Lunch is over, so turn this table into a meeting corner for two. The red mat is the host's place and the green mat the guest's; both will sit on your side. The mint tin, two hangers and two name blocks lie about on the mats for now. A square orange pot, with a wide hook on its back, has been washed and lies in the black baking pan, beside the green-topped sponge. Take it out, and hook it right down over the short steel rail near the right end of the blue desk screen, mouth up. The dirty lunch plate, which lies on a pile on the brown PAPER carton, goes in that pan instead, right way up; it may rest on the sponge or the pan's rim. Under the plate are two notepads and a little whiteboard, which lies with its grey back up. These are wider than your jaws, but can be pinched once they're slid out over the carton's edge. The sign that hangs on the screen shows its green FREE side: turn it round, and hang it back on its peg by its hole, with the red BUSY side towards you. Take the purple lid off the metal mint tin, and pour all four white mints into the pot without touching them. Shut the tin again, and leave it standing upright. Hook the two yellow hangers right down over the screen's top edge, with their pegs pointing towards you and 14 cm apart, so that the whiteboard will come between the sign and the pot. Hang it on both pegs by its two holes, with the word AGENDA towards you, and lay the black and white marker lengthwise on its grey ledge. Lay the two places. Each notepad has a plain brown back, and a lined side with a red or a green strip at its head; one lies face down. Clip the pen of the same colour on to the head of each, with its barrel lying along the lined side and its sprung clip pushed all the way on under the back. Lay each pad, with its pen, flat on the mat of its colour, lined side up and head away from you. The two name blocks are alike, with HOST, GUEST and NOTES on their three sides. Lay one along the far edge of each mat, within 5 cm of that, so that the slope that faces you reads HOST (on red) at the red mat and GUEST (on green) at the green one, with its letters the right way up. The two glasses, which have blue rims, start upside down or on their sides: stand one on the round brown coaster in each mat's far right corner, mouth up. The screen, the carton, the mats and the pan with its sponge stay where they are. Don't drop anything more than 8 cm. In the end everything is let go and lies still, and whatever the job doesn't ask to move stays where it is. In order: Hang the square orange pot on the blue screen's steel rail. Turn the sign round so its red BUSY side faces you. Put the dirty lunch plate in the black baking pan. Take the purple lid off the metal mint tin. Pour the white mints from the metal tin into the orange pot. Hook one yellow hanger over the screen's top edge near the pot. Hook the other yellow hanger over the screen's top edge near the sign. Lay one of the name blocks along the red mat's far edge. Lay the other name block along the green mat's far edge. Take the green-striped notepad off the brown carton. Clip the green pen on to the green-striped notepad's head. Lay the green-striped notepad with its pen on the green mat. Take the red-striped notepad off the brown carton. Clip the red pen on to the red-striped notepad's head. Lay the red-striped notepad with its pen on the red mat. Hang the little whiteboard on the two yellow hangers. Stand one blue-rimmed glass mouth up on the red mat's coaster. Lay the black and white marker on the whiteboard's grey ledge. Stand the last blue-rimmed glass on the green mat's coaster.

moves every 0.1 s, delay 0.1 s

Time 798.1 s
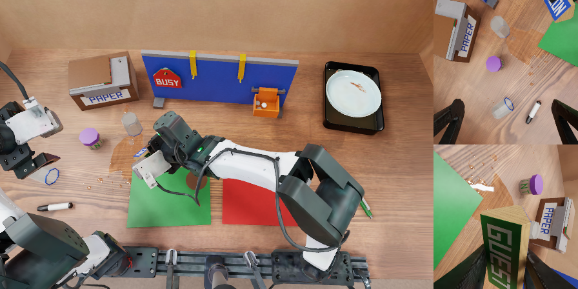C563 R457670330439572534456434561036 L408636320518588545555529421094

R504521517484544480490 L491496498500499505500
R504526514484544480490 L491496498500499505500
R502527513485544481490 L492497498500499505500
R500530512489538485490 L493497499500500504500
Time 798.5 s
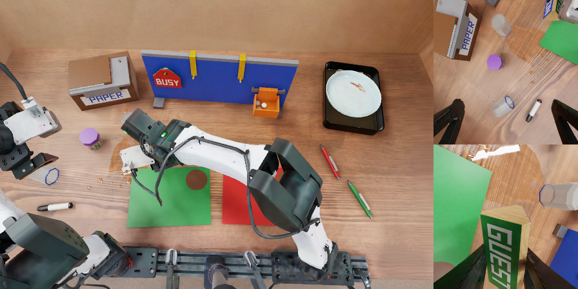C563 R460680332481593533472463589036 L407636320516588545555530422094

R498534512492533489490 L496497499
R502539505495521493490 L497498500
R504542500498512496490
R505531498499506498490
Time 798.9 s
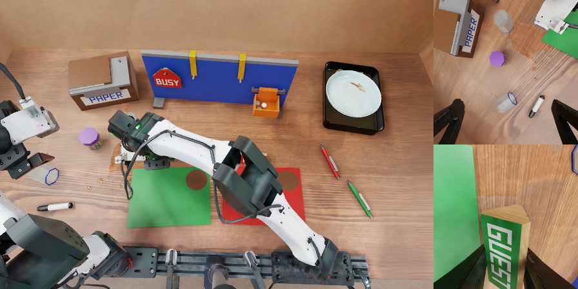C563 R459691335497596529494471596036 L406635320514588545553532422094

R509525496499503496490
R505516498499501497490 L501503501500500498500
R500508500500500499490 L501504502499500497500
R500506500 L501505502499500497500
